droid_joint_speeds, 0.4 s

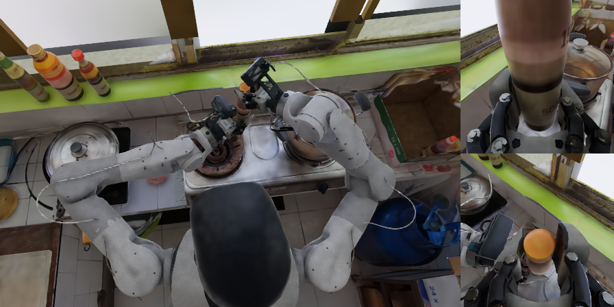R joints 5 -53 40 -101 0 16 68, 471 -29 521, 61 71 -35, 76 -65 0, 34. L joints -15 -46 18 -118 -11 18 14, 474 -52 386, 60 -80 0, -80 -60 0, 41. Camera -8 -5 1207, 38 1 -93, -1 -100 -2

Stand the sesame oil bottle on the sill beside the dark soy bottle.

[0.00, 0.00, 0.00, 0.00, 0.00, 0.00, 0.00, 0.42, 0.00, 0.00, 0.00, 0.00, 0.00, 0.00, 0.00, 1.00]
